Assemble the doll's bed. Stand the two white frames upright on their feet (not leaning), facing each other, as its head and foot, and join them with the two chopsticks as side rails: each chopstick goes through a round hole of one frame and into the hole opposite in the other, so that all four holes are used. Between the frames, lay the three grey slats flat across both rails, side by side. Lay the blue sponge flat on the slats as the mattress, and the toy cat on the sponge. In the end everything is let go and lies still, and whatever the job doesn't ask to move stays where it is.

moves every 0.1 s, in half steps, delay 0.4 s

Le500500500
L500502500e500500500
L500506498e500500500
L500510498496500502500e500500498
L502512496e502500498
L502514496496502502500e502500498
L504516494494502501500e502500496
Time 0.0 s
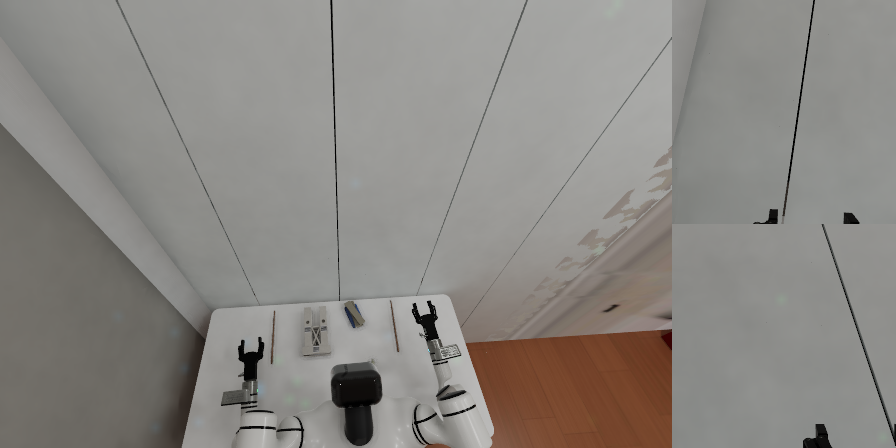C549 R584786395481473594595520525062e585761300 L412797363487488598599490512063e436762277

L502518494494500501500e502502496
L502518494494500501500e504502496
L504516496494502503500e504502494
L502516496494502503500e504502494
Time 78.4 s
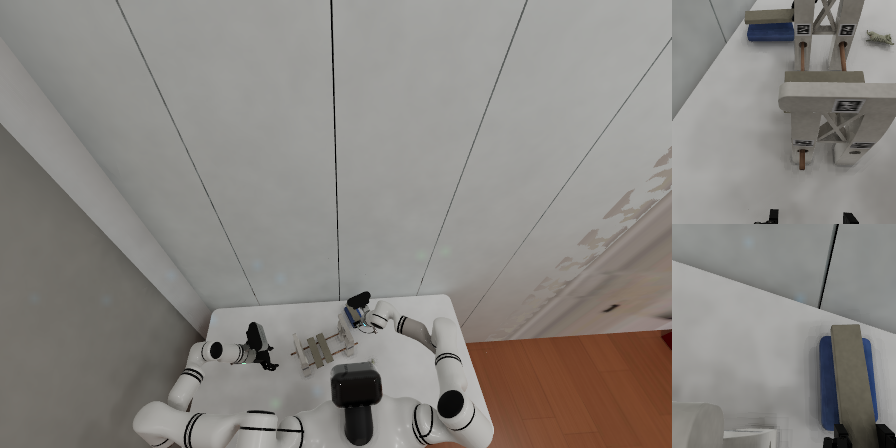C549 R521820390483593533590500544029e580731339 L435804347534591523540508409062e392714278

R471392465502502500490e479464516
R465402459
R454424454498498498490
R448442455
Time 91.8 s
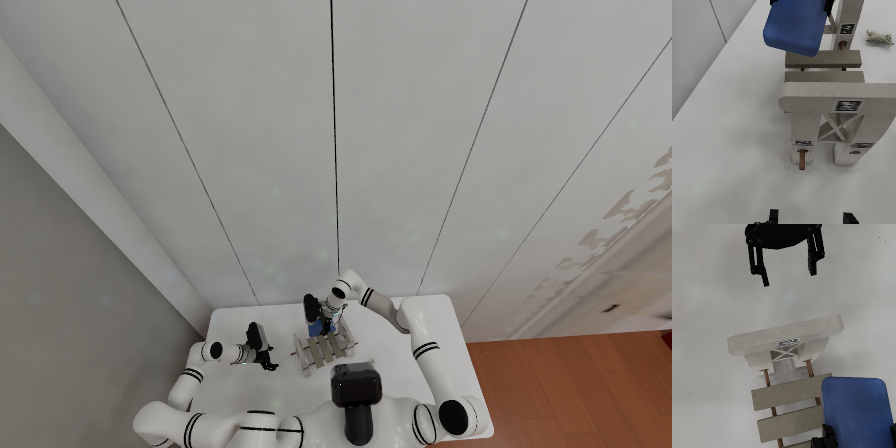C549 R481790368474596499477494597050e549709344 L435804347534591523540508409062e392714278

R507534491500494498500
R505536492500494500500
R507536491498494500500
R504526494
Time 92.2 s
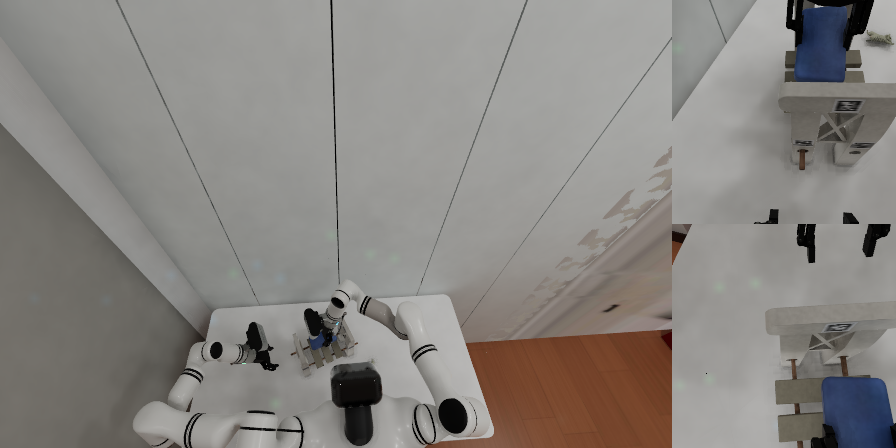C549 R483800363476597495464496593050e549715342 L435804347534591523540508409062e392714278

R504522496
R504520498500498498500
R506520501
R502518500
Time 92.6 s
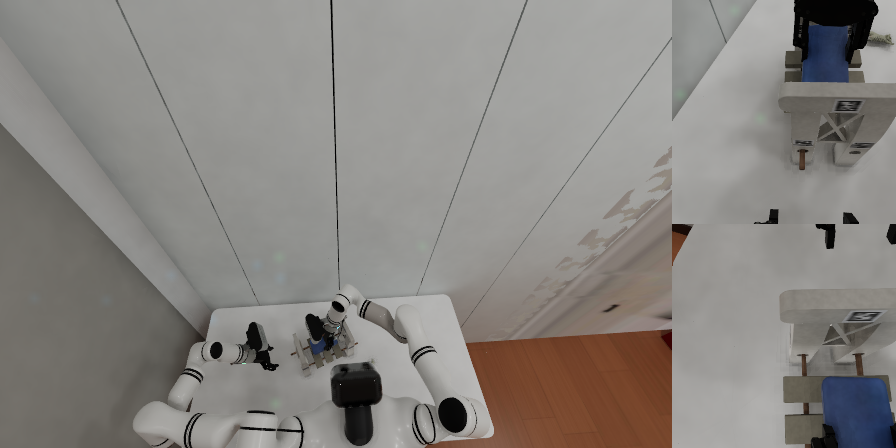C549 R483806361476597493461496592050e549718341 L435804347534591523540508409062e392714278

R502514500
R504514500
R504516500
R504512500
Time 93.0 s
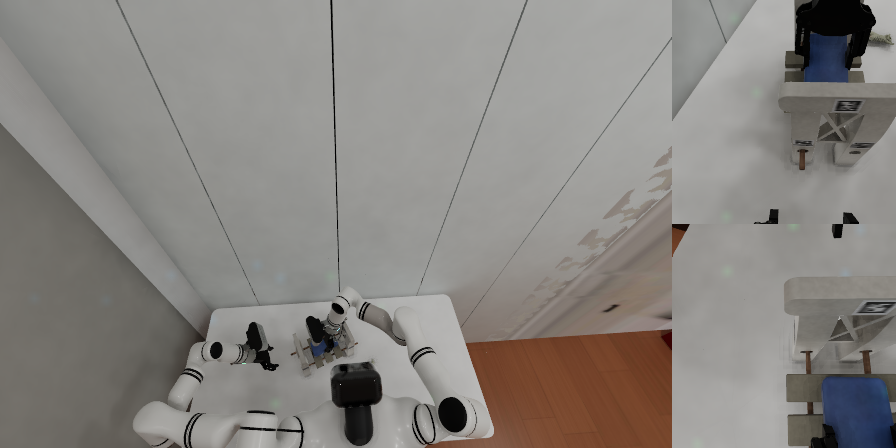C549 R483810361476597493460497592050e548720341 L435804347534591523540508409062e392714278

R504506500
R504502502
R504502502
R504502502
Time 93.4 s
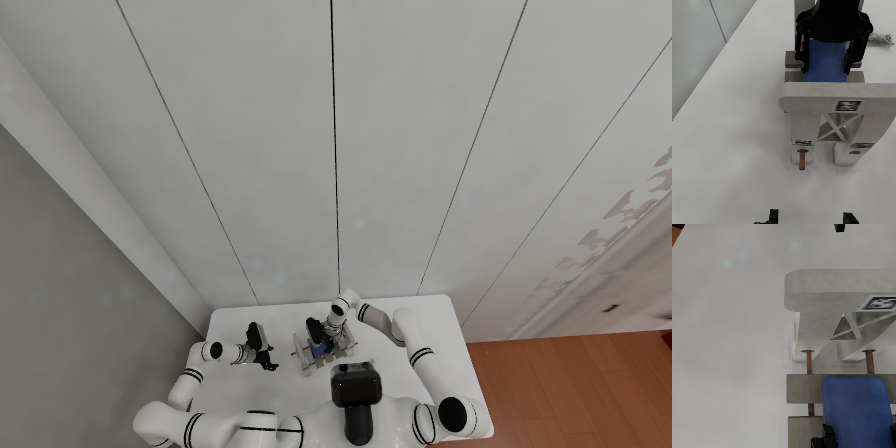C549 R483812361476597493460497592050e547721340 L435804347534591523540508409062e392714278

R504502502
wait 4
R500500500500500500514
R500500500500500500512
R500500500500500500508
hold
hold
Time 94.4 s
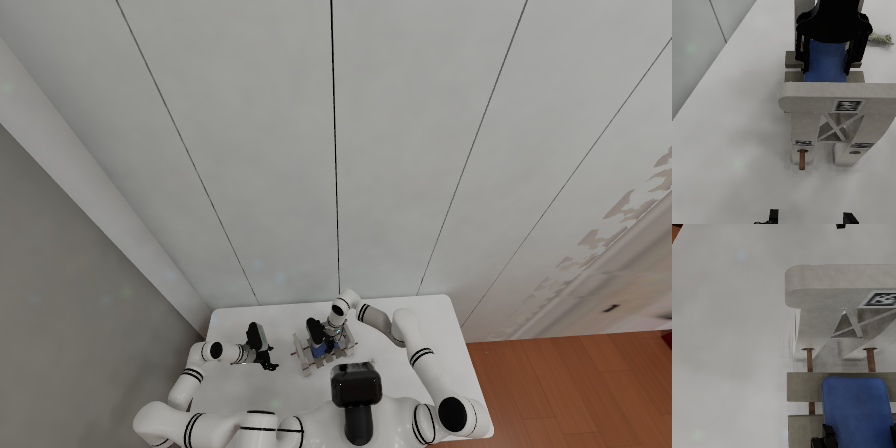C549 R483812361476597493460497592053e547721340 L435804347534591523540508409062e392714278

hold
hold
R502484498
R502468498
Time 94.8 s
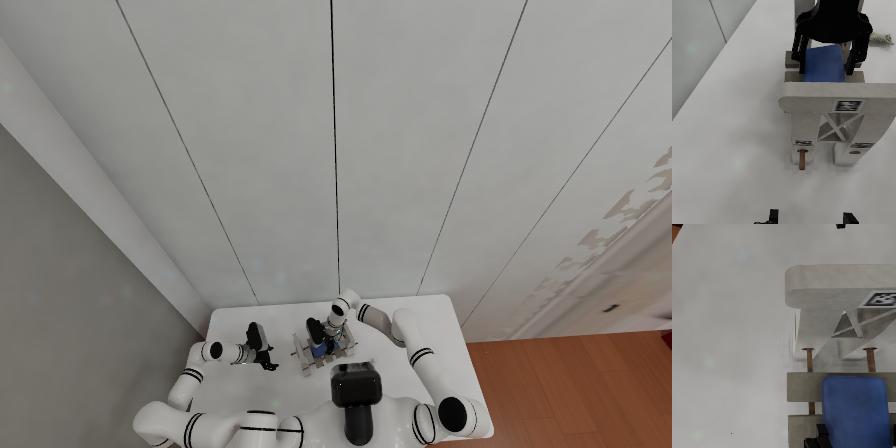C549 R483812361476597493460497592061e548720340 L435804347534591523540508409062e392714278

R510454495500510498500
R515444487500518498500
R526452480500524498500
R534462477500532496500
R536476473501534494500
R534484473500536496500
